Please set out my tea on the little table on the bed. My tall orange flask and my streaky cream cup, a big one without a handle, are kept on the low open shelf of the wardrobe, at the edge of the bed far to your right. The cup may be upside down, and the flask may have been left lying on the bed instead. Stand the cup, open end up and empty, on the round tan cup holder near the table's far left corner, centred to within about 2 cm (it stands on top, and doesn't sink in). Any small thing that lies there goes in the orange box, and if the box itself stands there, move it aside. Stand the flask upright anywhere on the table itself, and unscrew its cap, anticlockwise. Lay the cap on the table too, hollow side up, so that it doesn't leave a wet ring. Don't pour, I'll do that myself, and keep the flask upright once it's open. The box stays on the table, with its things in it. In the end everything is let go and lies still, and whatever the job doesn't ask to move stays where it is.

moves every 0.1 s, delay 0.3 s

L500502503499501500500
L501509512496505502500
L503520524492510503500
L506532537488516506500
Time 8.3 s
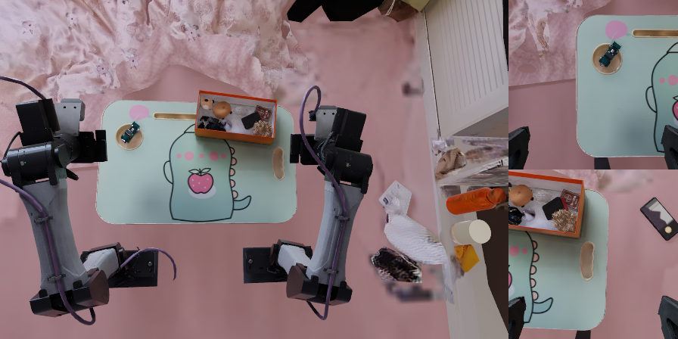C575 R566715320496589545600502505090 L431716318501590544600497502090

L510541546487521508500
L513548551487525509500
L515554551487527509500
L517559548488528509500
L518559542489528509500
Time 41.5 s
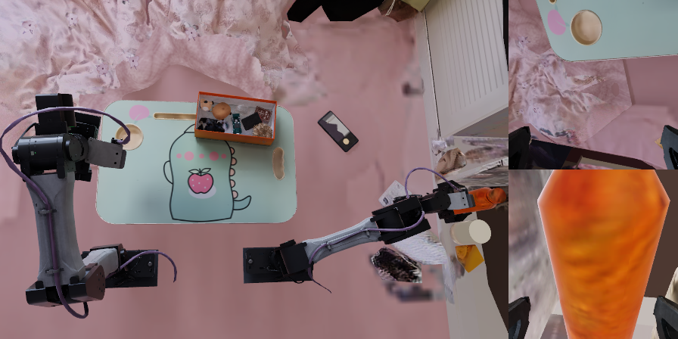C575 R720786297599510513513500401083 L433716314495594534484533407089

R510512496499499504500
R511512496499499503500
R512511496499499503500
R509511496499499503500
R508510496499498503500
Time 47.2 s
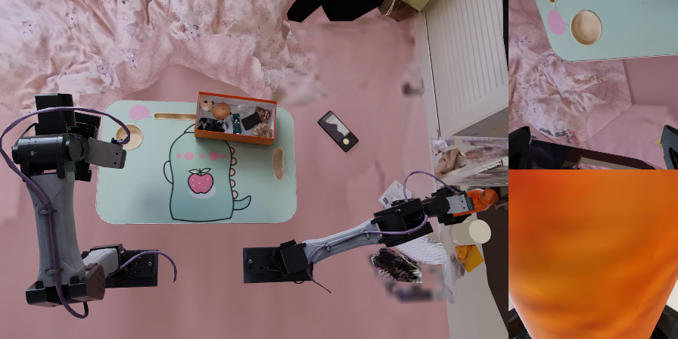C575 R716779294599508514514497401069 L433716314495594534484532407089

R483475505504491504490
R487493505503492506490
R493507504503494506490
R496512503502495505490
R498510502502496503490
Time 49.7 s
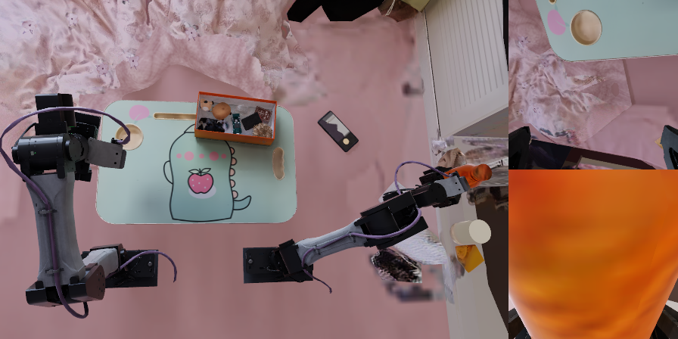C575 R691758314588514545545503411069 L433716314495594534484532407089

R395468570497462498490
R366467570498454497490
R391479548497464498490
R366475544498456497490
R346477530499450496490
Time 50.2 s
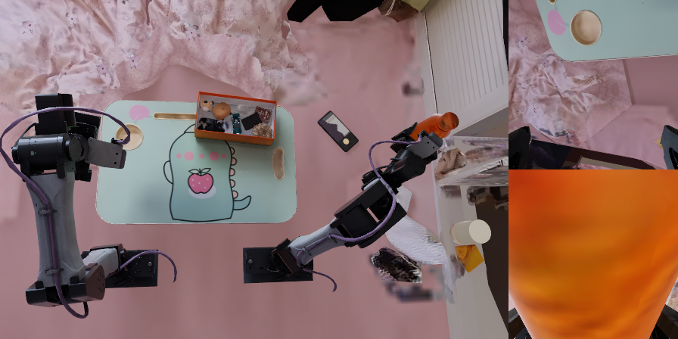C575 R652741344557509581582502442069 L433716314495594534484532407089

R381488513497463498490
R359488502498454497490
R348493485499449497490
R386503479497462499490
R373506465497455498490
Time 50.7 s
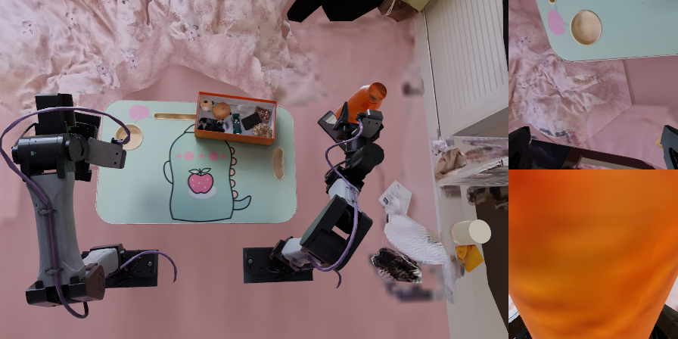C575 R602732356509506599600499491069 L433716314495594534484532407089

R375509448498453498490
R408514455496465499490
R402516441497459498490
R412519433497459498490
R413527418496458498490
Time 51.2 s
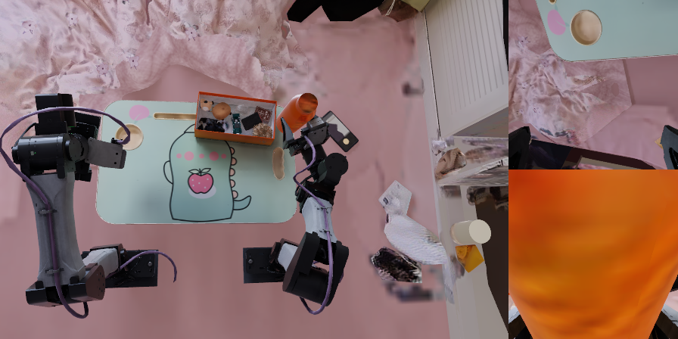C575 R554729342455503589589494545069 L433716314495594534484532407089

R420528413496456498490
R442527425496463499490
R462525442494472499490
R476522462493481499490
R488516479493489499490
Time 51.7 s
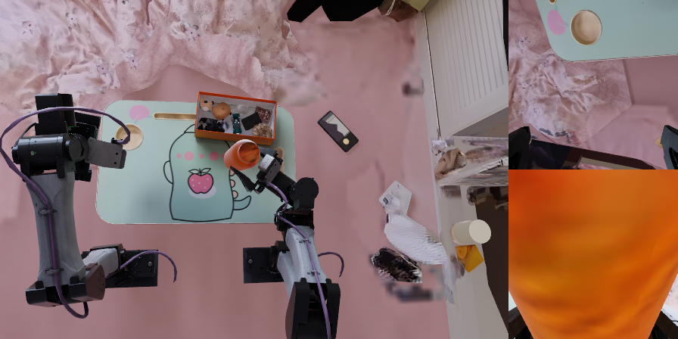C575 R520732313416501554553487584069 L433716314495594534484532407089

R494513491492495499490
R497514496492497499490
R498514497492498499490
R498514497491498499490
R498513498491499499490
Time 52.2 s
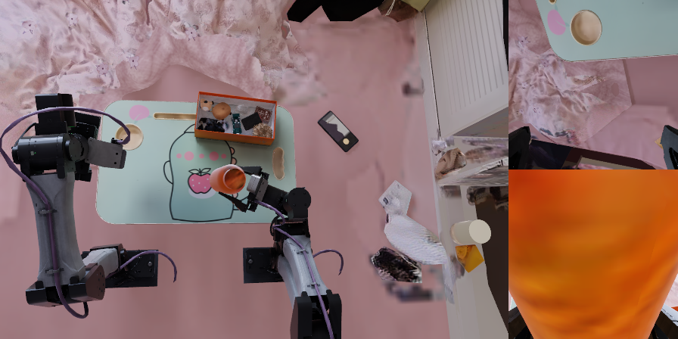C575 R513734301407500536536486592069 L433716314495594534484532407089

R498512498492499499490
R498510499493499500490
R499506500496500500490
R500504500
R500502500
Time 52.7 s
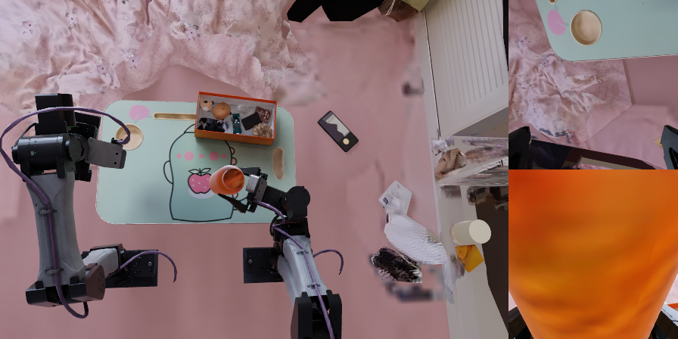C575 R513736300406503535534489593069 L433716314495594534484532407089

hold
hold
hold
hold
R498500502500499500490 L505501499500502500486
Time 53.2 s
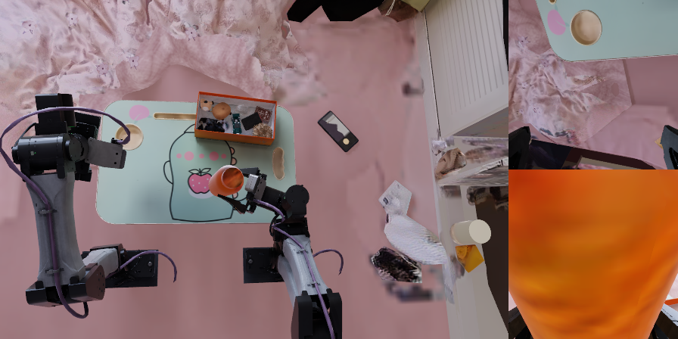C575 R513738300406504534534492594069 L433716314495594534484532407089

R496502502500498499490 L509502498499504500486
R490506505499494499490 L520503496499509501489
R485508507499492498490 L529504493498513501500
R480511510499489497490 L538506489497517501500
R477508512503487497490 L541508485496519502500
R482498512508490499490 L531507486496515502500
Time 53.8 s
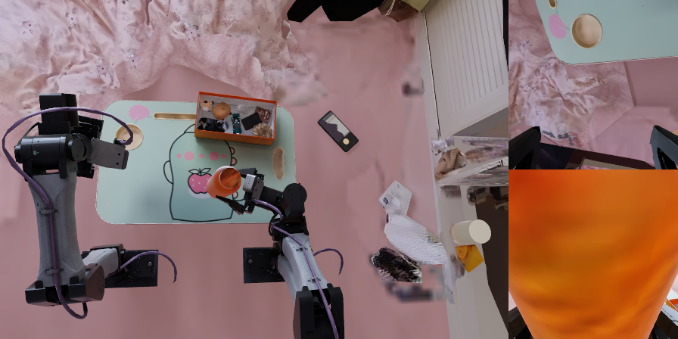C575 R511741300405506530530497595069 L436716315497594534480532408074

R481503510508489499490 L530507485496515502500
R479508507507488499490 L532507485496516503500
R481507506507489500490 L527507486497514503500
R484512505506490500490 L530508486496515503500
R485515504507490501490 L531510487496516504500
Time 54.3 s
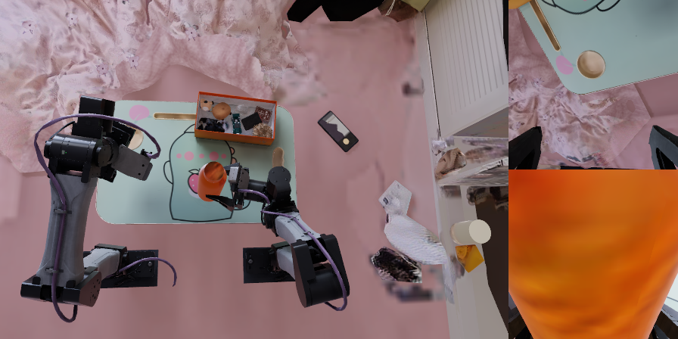C575 R502751302402514515516505599069 L453718312504595531458529414073

R487511503507491501490 L526509489496514504500
R490511502507493502490 L530510489496515504500
R494510501508494503490 L531509489496516504500
R495508501507495503490 L527507490497514503500
R496506500507495503490 L530506490497516503500
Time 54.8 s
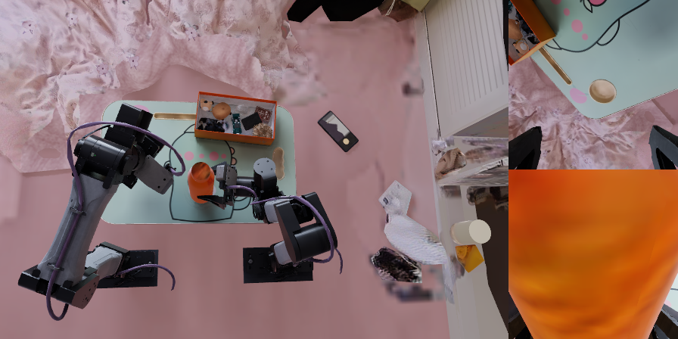C575 R497761302402517507508507599069 L466719309509596526440526424073

R497501500508495504490 L533504490498517503500
R497500500507496503490 L529502491498515502500
R498502499505496503490 L530503490498515503500
R499503498503496502490 L528503491498514502500
R499505498502496502490 L529503490498515502500
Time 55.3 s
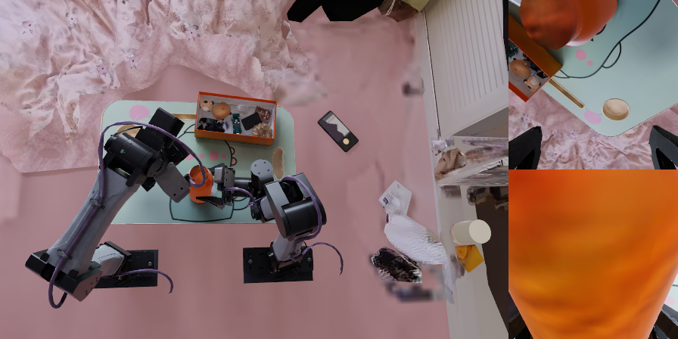C575 R496765303401516506506504600069 L478722306511597520426522437073

R499504498500497501490 L520503492498511502500
R499506498 L516502492498509502500
R500507498 L514501493498509501500
R500508498 L515501492498509501500
R500509498 L513502492498508502500
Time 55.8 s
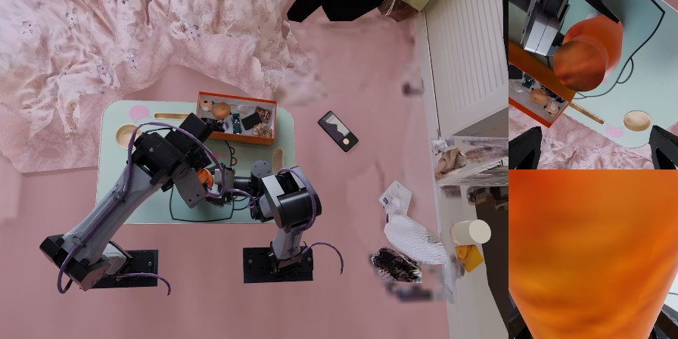C575 R496765303401513504504499600069 L489723305512598516416519449073

R500509499497499499490 L512502492498507502500
R500510499497499499490 L509502492498506502500
R500510499496499499490 L508501493499506501500
R500511499496499499490 L508501493499506501500
R501511499496499498490 L509501493498506501500
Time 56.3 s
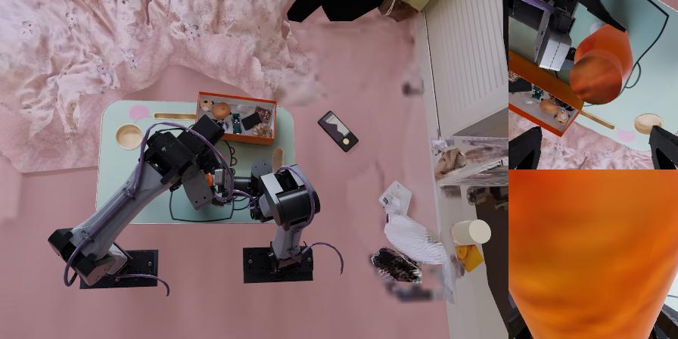C575 R495765303401512504504497600069 L494724304513598514412518456073

R501511499496500498490 L508501494498505501500
R501511499496500498490 L505502494498504501500
R501511499496500498490 L502502494499503501500
R501511499496500498490 L501501494
R501511498496500498490 L501501494
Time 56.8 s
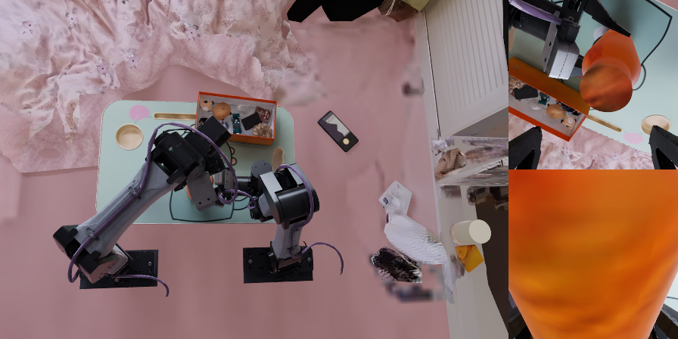C575 R495765303401511503503497600069 L497724303513598514410517460073

R502511498496501498490 L501501494
R502511498496501498490 L500501495
R502511499495502497490 L499501497
R502511499495502497490 L498501498
R502511499495502497490 L498501498
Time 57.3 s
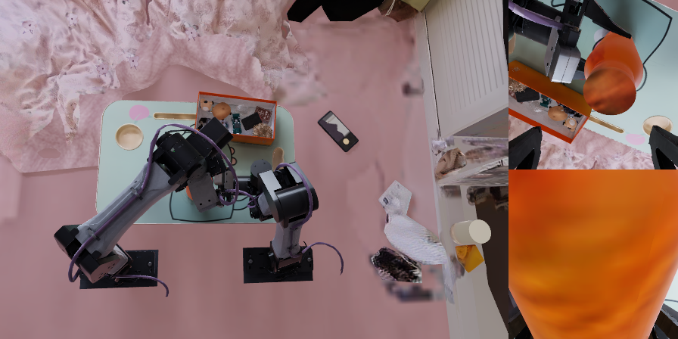C575 R495765303401510501501496600069 L497724303513598513409517462073

R502511499495502497490 L499501498
R502511499495502497490
R502511499495502497490
R502511499495502497490
R502511499495502497490
R502511499495502497490
R502511499495502497490
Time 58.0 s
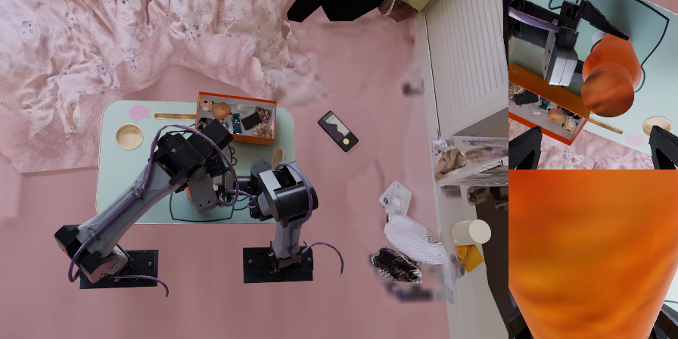C575 R495765303401510501500496600069 L497724302512598512409516462073

R502511499494503497490 L500501499499500501500
R502511499494503497490 L499504499497500503500
R502511499494503497490 L499510498495500506500
R502511499494502497490 L500516498492500508500
R502510500495502497490 L501522499491500509500
R502510500495502497490 L502522500492500509500
R502510500495502497490 L502516500495500506500
R502510500495503497490 L501514500496500505500
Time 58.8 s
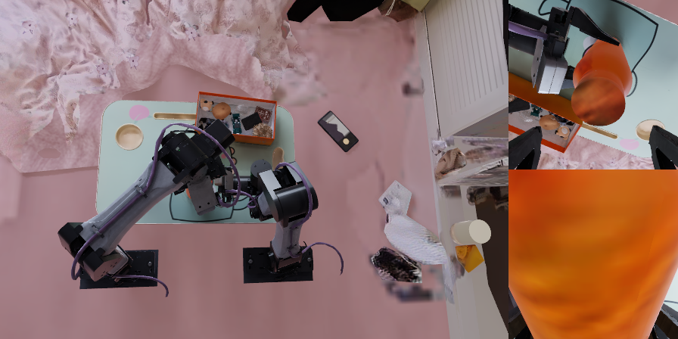C575 R495765303401510501500495600069 L496727301507599507408510462073

R502510500495503497490 L500515500497500504500
R502510500495503497490 L500516500497500504500
R502510500495503497490 L501514501497500503500
R502510500496503497490 L503513503
R502510500495503497490 L503514504
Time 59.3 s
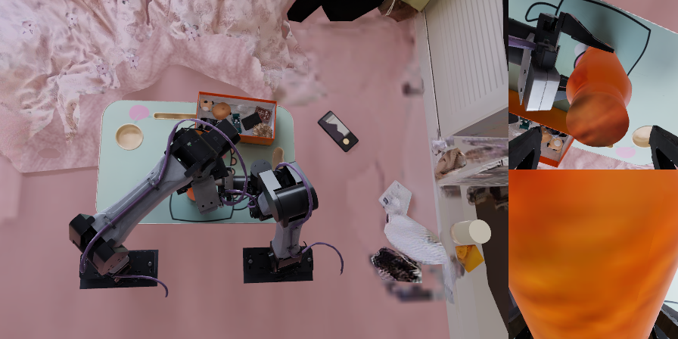C575 R495765303401510500500496600069 L497732300502600502407503462073

R502510500495503497490 L503514504
R502510500496503497490 L503511504
R502510500495503497490 L504509505
R502509500495503497490 L503508504
R502510500495503497490 L502506504
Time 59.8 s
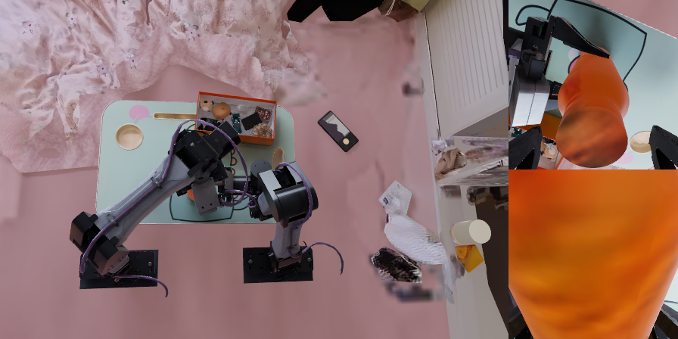C575 R495765303401510500500496600069 L496735300501600500407501462073

R502510500495503497490 L502505503
R502510500495503497490 L502505503
R502510500495503497490 L502505503500500501460
R502510500495503497490 L502505503500500501460
R502510500495503497490 L501504502499500501460
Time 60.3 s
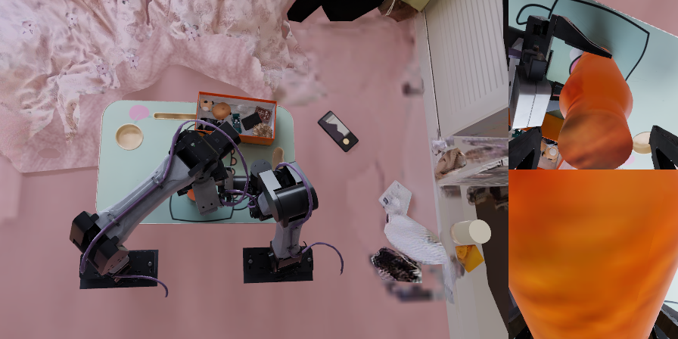C575 R495765303401510500500495600069 L497736300501600500407501462073

R502510500495503497490 L501504502499500501460
R502510500496503497490 L501504502499500501460
R502510500496503497490 L501504502499500501460
R502509500495503497490 L501504502
R502509500495503497490 L501504501
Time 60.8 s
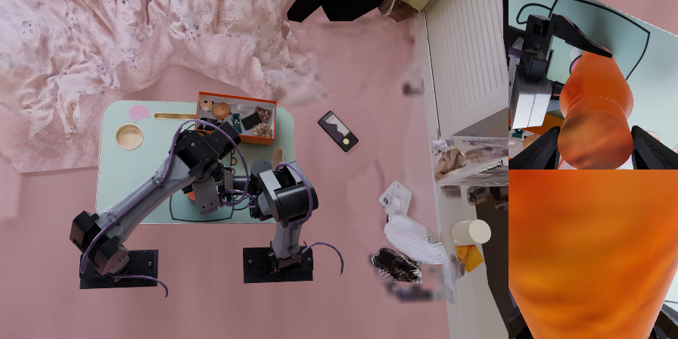C575 R495765303401510500500496600069 L497736300501600501407501462047

R502510500496503497490 L500504500
R502510499496503497490 L500504500
R502510499496503497490 L500504500
R502510499496503497490 L500504500
R502509499496503497490 L500504500
R502509500496503497490 L500504500
R502510499496503497490 L500504500
R502510499496503497490 L500504500
R502509499496503497490 L500504500
R502509499496503497490 L500504500
R502510499496503497490 L500504500
R502510499496503497490 L500504500499496501490
R502510499496503497490 L500504500499492501490
R502509499496503497490 L500504500499486501490
R502509499496503497490 L500504501499480501490
R502510499496503497490 L500504501499474501490
R502510499496503497490 L500504501499470501490
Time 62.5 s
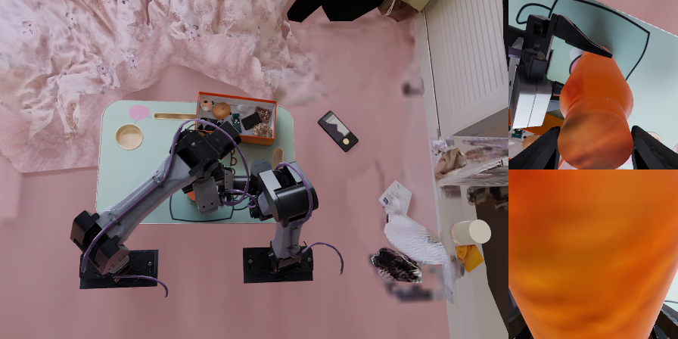C575 R495765303401510500500496600069 L497736300501600500408501461047

R502509499496503497490 L499504500499465501490
R502509499496502497490 L499504500499462501490
R502510499496502497490 L499504500498457501490
R502510499496502497490 L499504499498453501490
R502509499496503497490 L499504499498447501490
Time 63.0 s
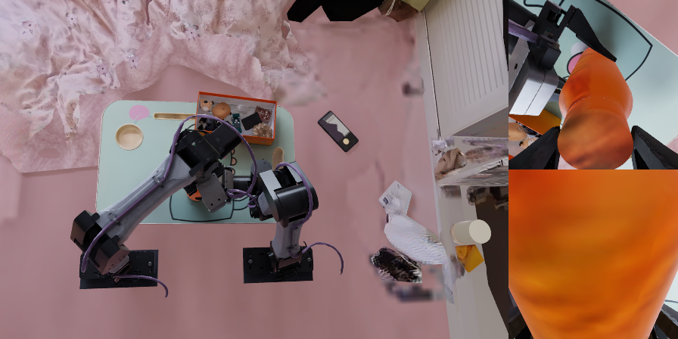C575 R495765303401510501500496600069 L497736300501600501420501440047

R502509498496503497490 L499504499498443501490
R502510498496503497490 L498504498498440501490
R502509498497502497490 L499504498497439500490
R502509498497502498490 L499504497497439500490
R502509497497502498490 L499504497497440500490
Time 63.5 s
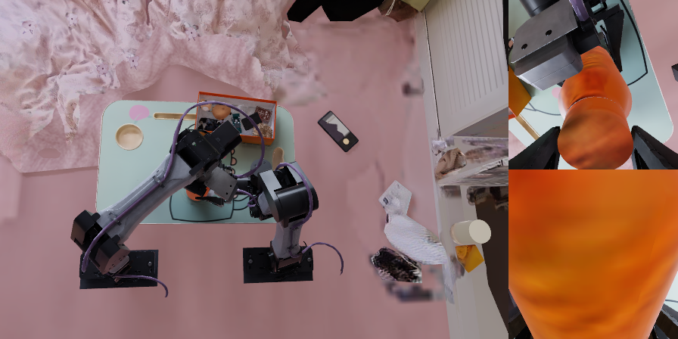C575 R495765303401510501500497600069 L497736301501600502462502407047

R502509497497502498490 L499504496496440500490
R502510497497502497490 L499504495496440500490
R502510496497501497490 L499504494496440499490
R502510496498501497490 L500505494495439499490
R502509497498501498490 L499507493495438499490
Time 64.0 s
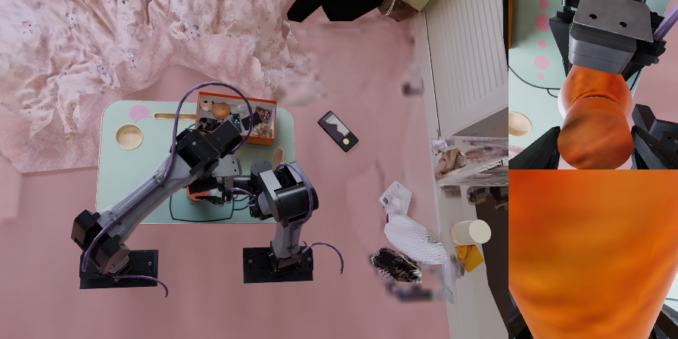C575 R495765303401511501501498600069 L498736302500600504529504405047

R502509497498502498490 L500509493494437500490
R502509497498502498490 L500510494494453500490
R502510497497502497490 L500510494494469500490
R503510497497502497490 L500510494495482501490
R503510497497502497490 L501510494495489501490
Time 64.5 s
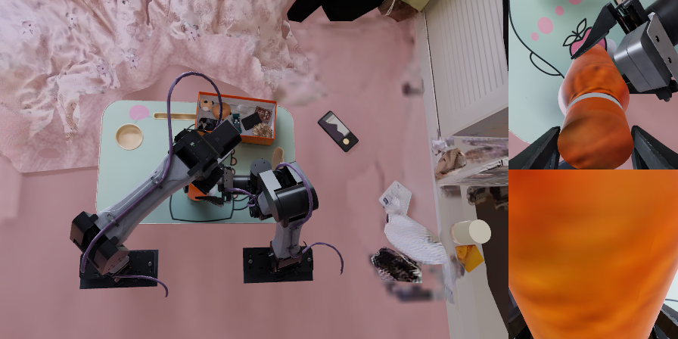C575 R495765303401511501500497600069 L497735302500600504585502447047

R502509497497502498490 L501510494495493501490
R502509497497502498490 L501510494495494501490
R503509497497502497490 L501510494495495501490
R503510497497502497490 L501510494495495501490
R503510497497502497490 L501510494495496501490
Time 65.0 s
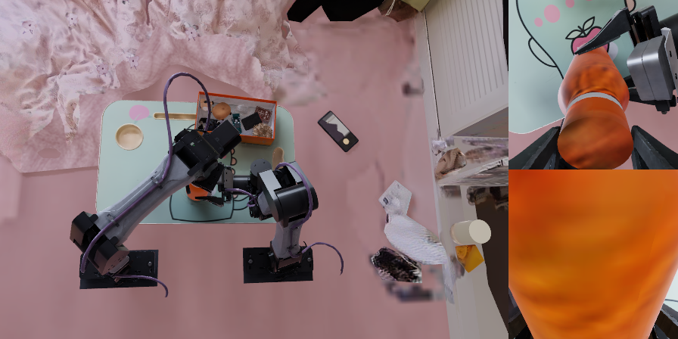C575 R495765303401511501500497600069 L497735302500600504590502457047

R502509497497502498490 L501510494495496501490
R502509497497502498490 L501510494495496501490
R503509498497502497490 L501510494495496501490
R503510497496502497490 L501510494495496501490
R503510497497502497490 L501509494495496501490
R503509498497502498490 L501507494495497501490
R503509498497502498490 L501503494495497501490
R502509497497502498490 L501498494495497501490
R502510497497502497490 L501493494496497500490
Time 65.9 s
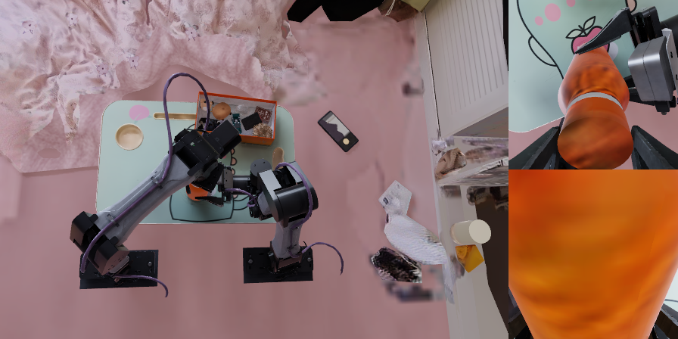C575 R495765303401511501500497600069 L497735302500600504591502459047

R503510497496502497490 L501487494497497498490
R503510498496502497490 L501481495500498495490
R503509498496502497490 L501476497504498492490
R503509499496503497490 L500471501508499488490
R502509499496503497490 L500466503512499483490
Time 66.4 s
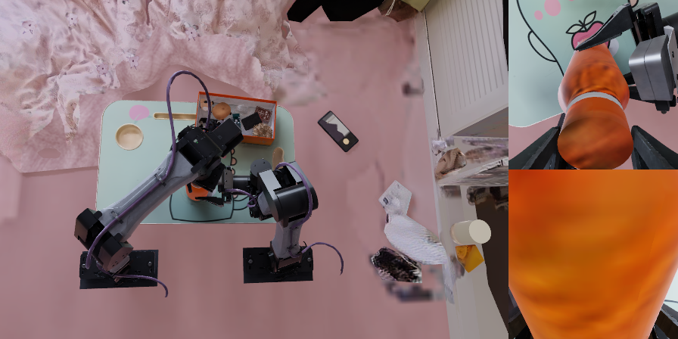C575 R495765303401510500500496600069 L497734301497600501591503459047

R502509499496503497514 L499461506515500479490
R503509499496503497506 L499461509518501477490
R503509499496503497520 L498466514518502479490
R503502498498501500512 L497471517519503481490
R507496498500499501508 L497471519520503482490
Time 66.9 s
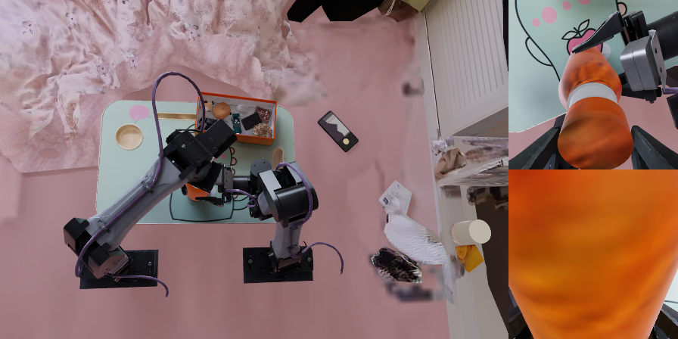C575 R495766303401512501501497600073 L497729301508599507591495460047

R511494498 L497469519521504482490
R518491498502498502500 L498465519523504482490
R523487495503497503500 L498464519523504482490
R528483494502496504489 L499465519524503482490
R530483492499495504489 L499465520524503481490
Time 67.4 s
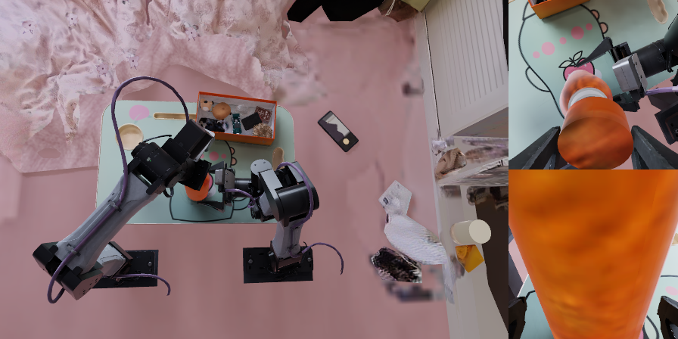C575 R498771303402517505506503600088 L495723304526594521588485456047

R527478493493496505491 L500465521524503481490
R523473496488497506500 L501463521525504481490
R516467497480499508500 L503462522526504481490
R511463499475501510500 L504463521526505481490
R506457501472503511500 L504463522527505481490
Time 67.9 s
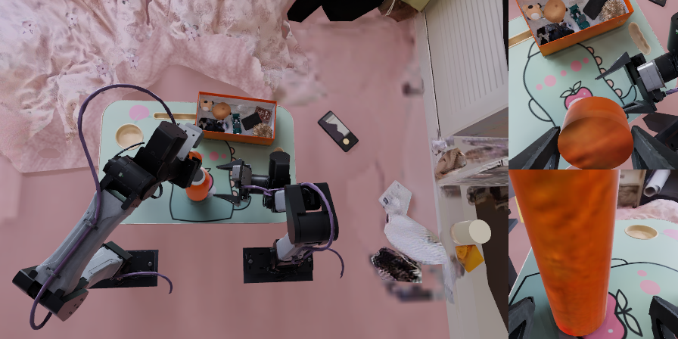C575 R510766307402518509510502600076 L492718309543582538584479450047

R505452507471504512500 L505463522527505481490
R505448513471505512500 L506463522527506480490
R505446516471505512500 L507463522528506480490
R503446516471505512500 L507463522528507480490
R502446515471505512500 L507462521529507480490
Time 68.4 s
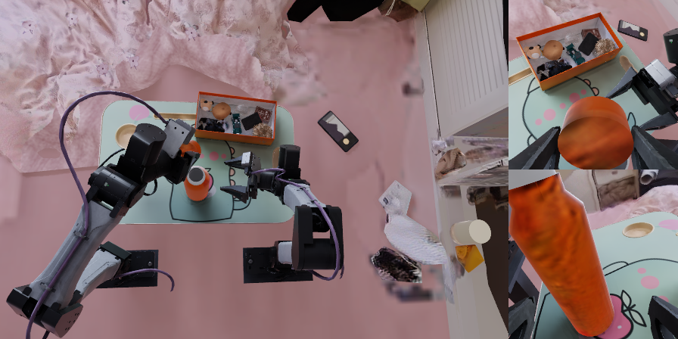C575 R514757309402517511516528595076 L492717314555568548579476443047

R500445515472505511500 L507459520529508480490
R499444517473505510500 L507458518530508480490
R497443519474506509500 L507455517531509480490
R496445519475507508500 L506454515532509481490
R494447518475508508500 L505453515532509482490
